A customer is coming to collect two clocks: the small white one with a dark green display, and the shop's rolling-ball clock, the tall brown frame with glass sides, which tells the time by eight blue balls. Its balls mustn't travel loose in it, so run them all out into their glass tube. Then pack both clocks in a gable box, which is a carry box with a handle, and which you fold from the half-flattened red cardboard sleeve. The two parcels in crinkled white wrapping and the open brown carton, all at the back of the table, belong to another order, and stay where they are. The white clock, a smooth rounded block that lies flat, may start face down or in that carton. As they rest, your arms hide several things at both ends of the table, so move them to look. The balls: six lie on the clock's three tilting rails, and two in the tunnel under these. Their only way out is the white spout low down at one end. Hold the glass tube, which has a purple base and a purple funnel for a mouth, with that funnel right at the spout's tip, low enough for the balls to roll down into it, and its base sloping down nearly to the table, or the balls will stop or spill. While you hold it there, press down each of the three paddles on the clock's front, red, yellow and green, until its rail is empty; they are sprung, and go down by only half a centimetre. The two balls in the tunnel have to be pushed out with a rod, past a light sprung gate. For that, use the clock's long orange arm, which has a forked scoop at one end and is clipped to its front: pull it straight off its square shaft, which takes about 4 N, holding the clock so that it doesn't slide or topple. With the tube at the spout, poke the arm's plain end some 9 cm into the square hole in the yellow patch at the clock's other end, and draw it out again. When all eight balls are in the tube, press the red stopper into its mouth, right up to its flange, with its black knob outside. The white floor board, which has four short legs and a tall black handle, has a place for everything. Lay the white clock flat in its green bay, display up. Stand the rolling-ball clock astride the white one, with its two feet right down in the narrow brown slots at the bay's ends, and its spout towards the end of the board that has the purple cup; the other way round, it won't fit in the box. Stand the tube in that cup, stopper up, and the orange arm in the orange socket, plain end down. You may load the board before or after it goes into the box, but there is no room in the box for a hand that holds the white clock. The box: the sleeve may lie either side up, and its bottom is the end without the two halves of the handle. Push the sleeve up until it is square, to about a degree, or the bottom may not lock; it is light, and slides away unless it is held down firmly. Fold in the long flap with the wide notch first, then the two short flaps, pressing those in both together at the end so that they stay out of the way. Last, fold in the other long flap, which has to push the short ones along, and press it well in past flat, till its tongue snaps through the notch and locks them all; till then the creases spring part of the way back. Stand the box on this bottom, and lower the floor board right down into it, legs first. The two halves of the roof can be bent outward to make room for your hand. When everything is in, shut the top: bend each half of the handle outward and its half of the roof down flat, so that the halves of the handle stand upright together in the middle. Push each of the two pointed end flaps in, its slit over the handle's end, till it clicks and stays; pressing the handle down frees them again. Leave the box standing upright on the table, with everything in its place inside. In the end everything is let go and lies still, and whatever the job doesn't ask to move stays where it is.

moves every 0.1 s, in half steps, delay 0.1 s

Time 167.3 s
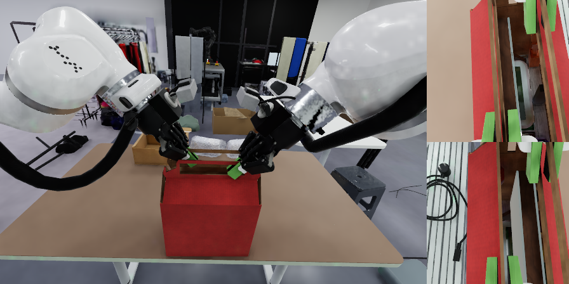C529 R514566333438578500499499600011e616500231 L492566343562579502502501400013e381501245

R547440500 L451440492
R543444499 L453444491
R564478511499500513500 L499470488499500513517
R588502522498500527500 L537488484499500523517
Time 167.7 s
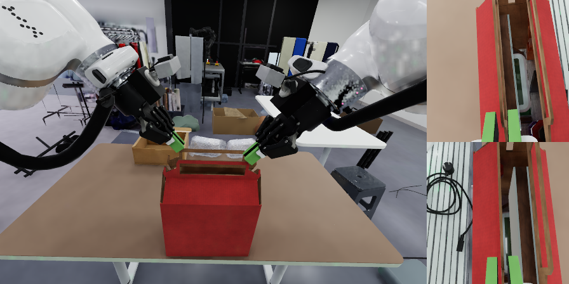C529 R523555333437578500499499600011e620502226 L484555343561579502502501400014e378503242

R592534521500500537500 L564496482498502531529
R570542514501498535500 L555494488498500529520
R537550511500498531500 L543490489498500529527
R527556513500500529500 L546490484498500529518
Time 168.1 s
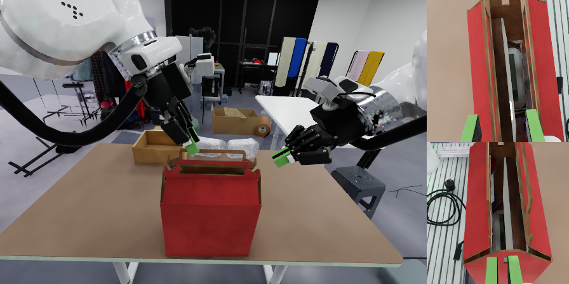C529 R540560336420560499499500600011e627505223 L494554340545589502502501400044e388500247

R512542510502500518500 L552492485498500529530
R506528507502500510500 L553492489498500529523
R499506506 L529494492497500517514
R499504506 L509496494497500507505
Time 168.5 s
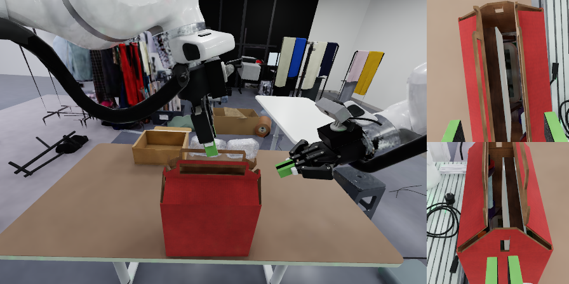C529 R543567337413550499499500600011e630505225 L504552338527596501501501400073e398498253

R497504505 L493500495
R497502505 L496502491
R499504504 L502502489
R500504502 L502502491
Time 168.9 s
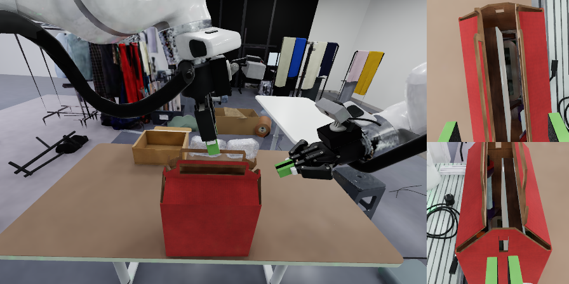C529 R543567337413549499499500600011e630505226 L504552338526597501502501400075e400498255

L502502491
L502502491
L502502491
L501502496
hold
